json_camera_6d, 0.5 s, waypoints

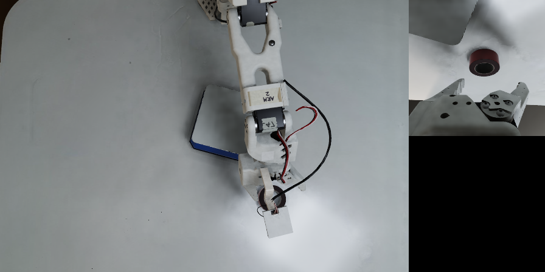R 98 90 510, 9 69 72, 99 -13 1, 63. Camera 568, -2 -16 -99
{"arm": {"position": [0.098, 0.090, 0.510], "rotation": [-0.097, -0.711, 0.697, 0.991, -0.131, 0.005], "gripper": 0.063}}

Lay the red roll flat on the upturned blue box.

{"arm": {"position": [0.099, 0.102, 0.542], "rotation": [-0.096, -0.697, 0.710, 0.991, -0.131, 0.005], "gripper": 0.064}}
